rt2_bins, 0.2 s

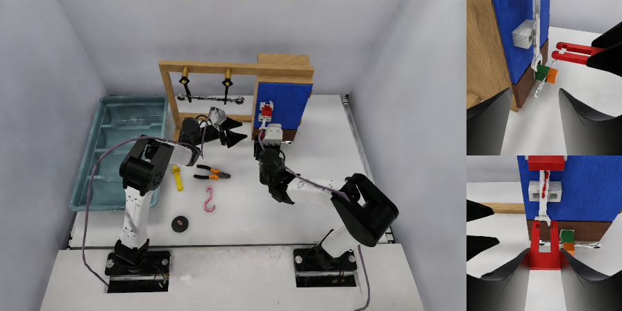R 376 -125 172, 99 -5 -11, -5 -100 3, 34. L 439 -43 152, 28 -95 10, -96 -28 2, 56. Camera -167 10 942, 53 -2 -85, -2 -100 1

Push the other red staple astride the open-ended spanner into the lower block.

0 128 129 129 129 128 127 255 129 128 128 128 128 128 97
